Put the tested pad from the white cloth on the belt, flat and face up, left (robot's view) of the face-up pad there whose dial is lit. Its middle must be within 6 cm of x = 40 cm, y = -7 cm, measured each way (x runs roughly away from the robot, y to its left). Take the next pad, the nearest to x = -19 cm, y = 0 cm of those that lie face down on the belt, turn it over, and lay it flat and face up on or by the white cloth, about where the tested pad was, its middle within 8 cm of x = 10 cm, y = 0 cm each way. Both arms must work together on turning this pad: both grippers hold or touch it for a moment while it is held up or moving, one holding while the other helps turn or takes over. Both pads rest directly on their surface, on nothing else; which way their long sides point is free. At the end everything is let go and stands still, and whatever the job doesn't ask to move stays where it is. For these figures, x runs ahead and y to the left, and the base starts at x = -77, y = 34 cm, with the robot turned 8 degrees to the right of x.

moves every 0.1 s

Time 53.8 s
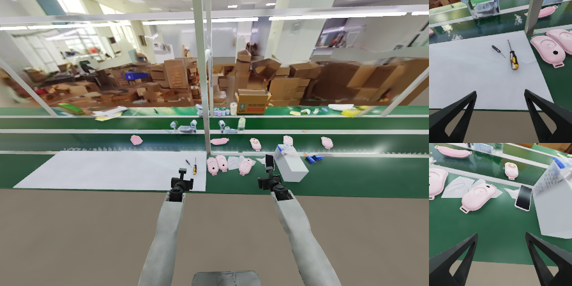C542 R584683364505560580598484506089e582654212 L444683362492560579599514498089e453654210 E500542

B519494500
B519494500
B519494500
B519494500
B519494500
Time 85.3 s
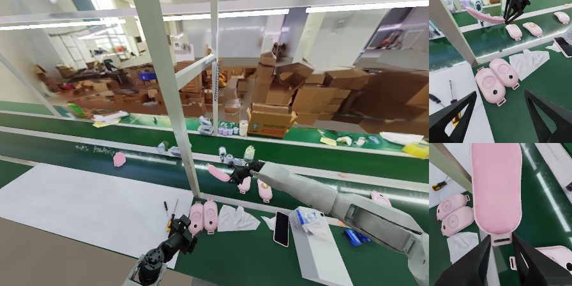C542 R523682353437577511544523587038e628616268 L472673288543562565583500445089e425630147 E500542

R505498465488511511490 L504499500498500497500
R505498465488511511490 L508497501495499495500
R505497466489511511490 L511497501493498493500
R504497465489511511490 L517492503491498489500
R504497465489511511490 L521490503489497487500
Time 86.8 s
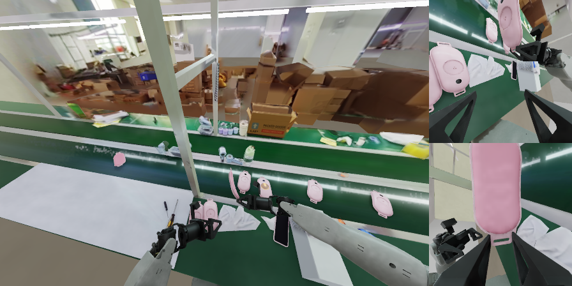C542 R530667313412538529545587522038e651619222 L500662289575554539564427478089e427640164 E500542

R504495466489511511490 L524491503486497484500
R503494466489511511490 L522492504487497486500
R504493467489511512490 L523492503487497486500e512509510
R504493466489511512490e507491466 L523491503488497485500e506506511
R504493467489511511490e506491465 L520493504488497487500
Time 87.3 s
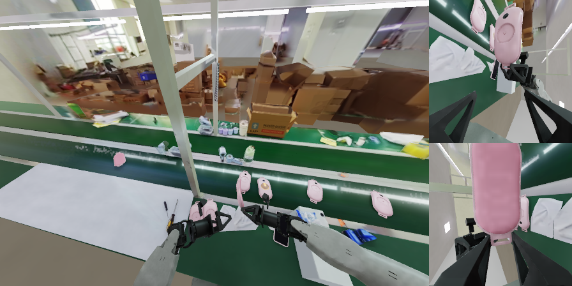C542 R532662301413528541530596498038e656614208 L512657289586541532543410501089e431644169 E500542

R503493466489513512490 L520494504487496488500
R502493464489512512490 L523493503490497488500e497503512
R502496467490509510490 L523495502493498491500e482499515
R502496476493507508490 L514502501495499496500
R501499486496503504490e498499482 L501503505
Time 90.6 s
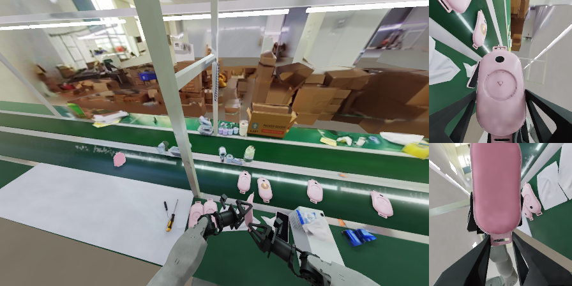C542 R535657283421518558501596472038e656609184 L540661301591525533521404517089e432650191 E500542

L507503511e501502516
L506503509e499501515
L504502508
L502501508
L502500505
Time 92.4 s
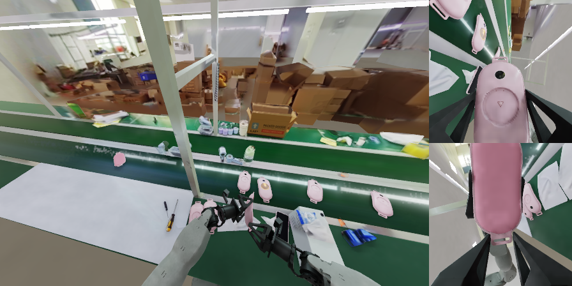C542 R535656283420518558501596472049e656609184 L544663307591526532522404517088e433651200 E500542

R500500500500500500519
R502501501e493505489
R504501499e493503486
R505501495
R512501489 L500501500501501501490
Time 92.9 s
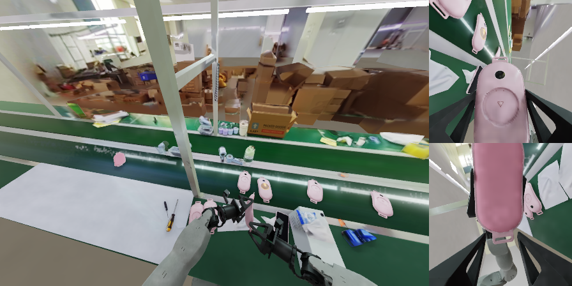C542 R536656282421518558501596472059e654610181 L544663307591526532522404517088e433651200 E500542

R520498489 L500503499502502503490
R530499488e517469491 L499507498506504507490
R535500486e519463492 L498509497509505509490e485496513
R527501487 L498506499507504507490e486496513
R529503486e519464503 L497506500507504507490
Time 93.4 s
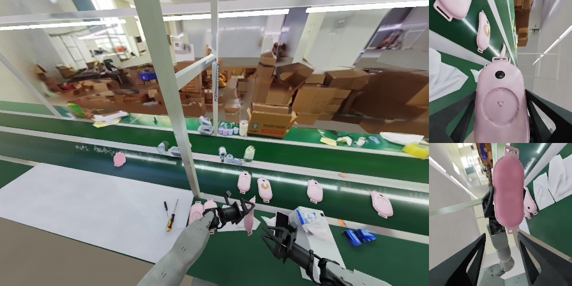C542 R549654278421516559500596473059e662596179 L543668305590534529534406506088e428650203 E500542

R534502490 L496508500509505510490
R532502493 L498507499508505509490
R530506490498499498500 L499508497509506510490
R530504491 L498511497512507512490
R525504492 L497513496513508514490
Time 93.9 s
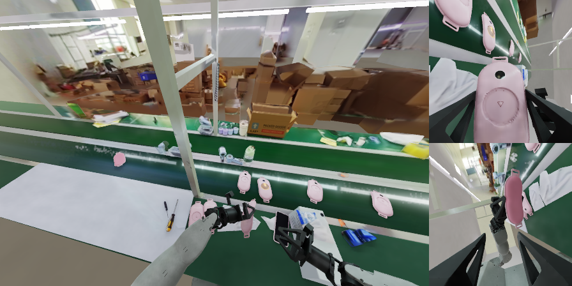C542 R563652277421516560499596473059e670579185 L543673303585546527550415487088e424648208 E500542

R519505493498498499500 L496512498513508513490e483492520
R511504495498498499500e518461559 L497511498513508513490e484492522
R508501500e512471547 L496511499513508514490
R506500503e507481533 L495511501514507514490
R503498506501498498500 L496511500513507514490
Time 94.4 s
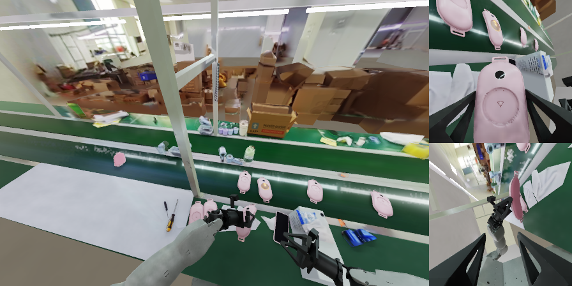C542 R567654274420518557501595470059e676567202 L541681300575560527566435462088e417645216 E500542

R501497507 L497512498513507514490
R501499502 L498512498513508513490
R500499502e501497509 L497511499513508513490e491492520
L496511500513507514490e492492521
R500498505 L495511503514507514490
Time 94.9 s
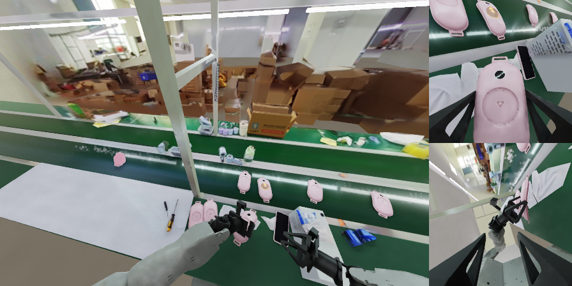C542 R567654275420518557501596471059e676567204 L541689296563571530571462441088e414643223 E500542

R501497505e501497508 L496511502513507514490
R500502498e501497508 L497511501513507514490
L497513501513507514490
R502496507 L498515500512506512490e499495518
L497517502511505511490e499495518
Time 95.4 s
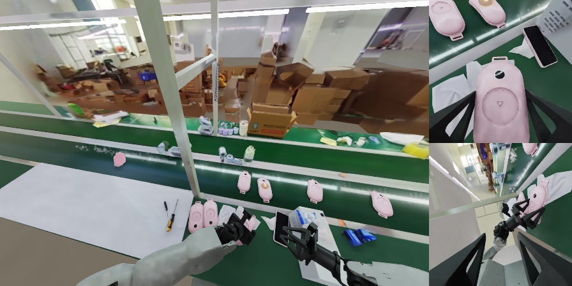C542 R567652278420516558501596474059e676566205 L540696293551578537567491426088e414641229 E500542

R500506492 L497517506508503507490
R499506492 L497515509505501503490
L498513507503500501490
R500497503 L500509504
R500498502 L501507502
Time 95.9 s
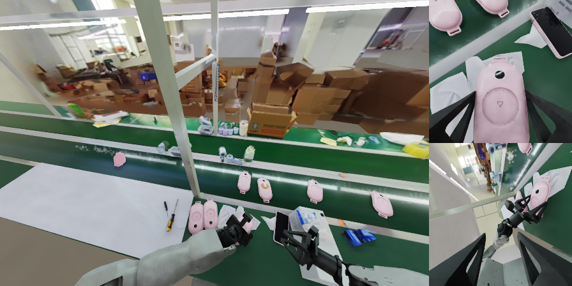C542 R567654275420519558501596471059e676566205 L538704295547579540566499425088e414640231 E500542

L502505503
L501506503e501498507
L501506503e501498508
L500505505
L498504505
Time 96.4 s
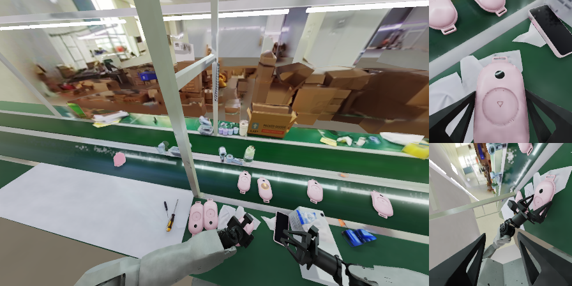C542 R567654275420518558501596471059e676566205 L539706294548578540565499424088e414640233 E500542

L498505504
L498504503
L498503503
L498503503
L498503503
L498503502
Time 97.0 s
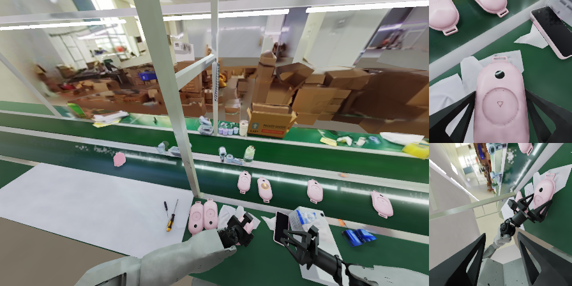C542 R567654275420518558501596471059e676566205 L540706295548577541566499425088e415640233 E500542

L498502501
L498502500
L498501500
hold
hold
L500500500500500501514
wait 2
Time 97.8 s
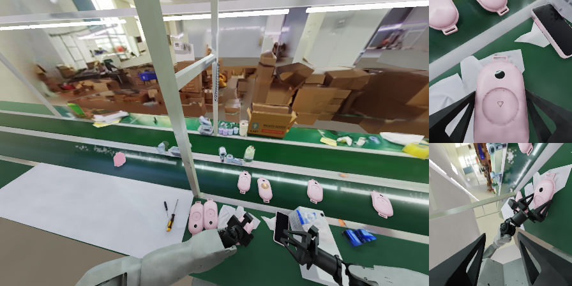C542 R567654275420518558501596471059e676566205 L539707295547578541566500425089e415640234 E500542

hold
L502495500
L502492500
L501484500
L502477499
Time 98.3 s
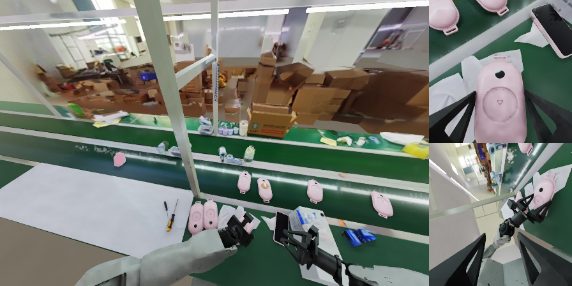C542 R567654275420518558501596471059e676566205 L539706295547578541566500425089e415640234 E500542

L498467500
L494463500e486490506
L482462500501498499500e478486503
L472462503501496500500
L465472501500495500500
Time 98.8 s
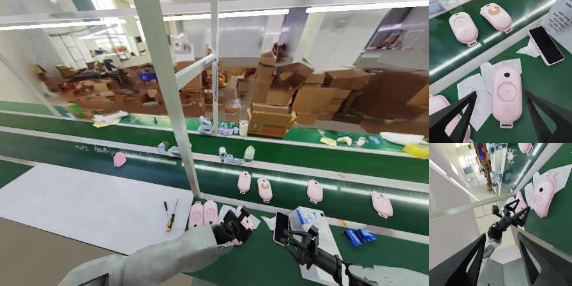C542 R567654275420518558501596471059e676566205 L532687297546577544569500427089e406635234 E500542

L466480498500494500500
L469488495500495500500
L482494493e482487497
L485493497499497500500e485488501
L485491500500497500500
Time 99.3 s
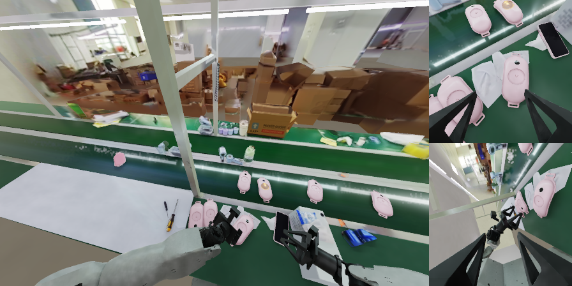C542 R567654275420518558501596471059e676566205 L520684294541579545573500432089e397629230 E500542

L485487504502497499500
L488491500501498499500
L489495499500498500500
L492495499
L494495498500498499500
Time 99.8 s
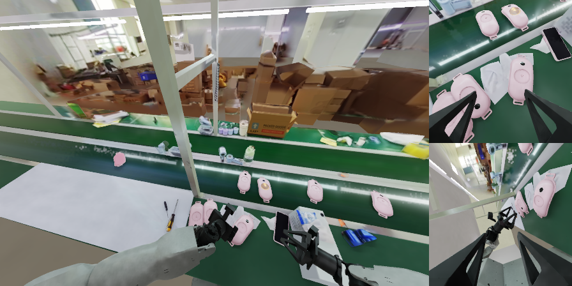C542 R567654275420518558501596471059e676566205 L514680296540578548576501435089e393626229 E500542

L494496498
L494496498e493493502
L495496498500499499500e493493503
L496496499
L500495502
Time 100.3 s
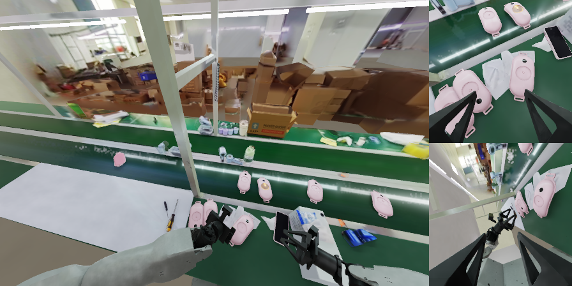C542 R567654275420518558501596471059e676566205 L511680295539579548578500437089e390624228 E500542

L502496501
L502497500
L502497500
L502497500
L501498500
hold
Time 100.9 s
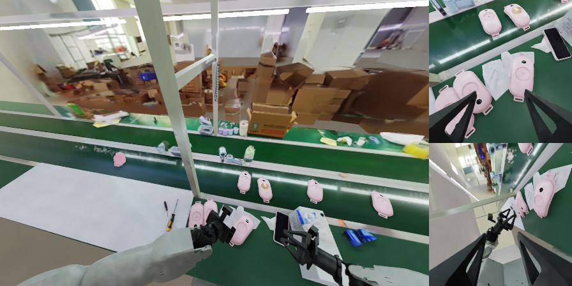C542 R567654275420518558501596471059e676566205 L512679295539578549578500437089e390624228 E500542

hold
hold
hold
hold
hold
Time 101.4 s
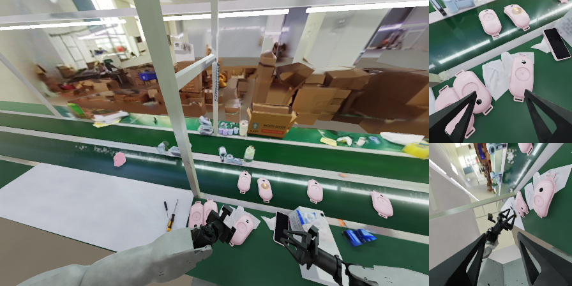C542 R567654275420518558501596471059e676566205 L512679295540578549578500437089e390624228 E500542

hold
hold
hold
hold
hold
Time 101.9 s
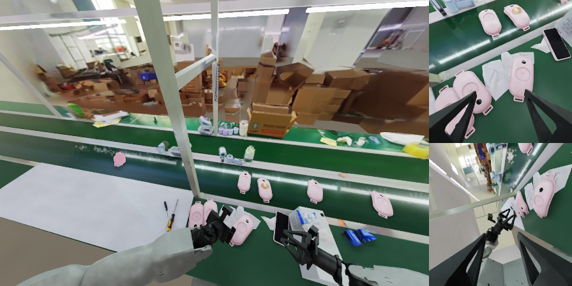C542 R567654275420518558501596471059e676566205 L512679295540578549578500437089e390624228 E500542

done
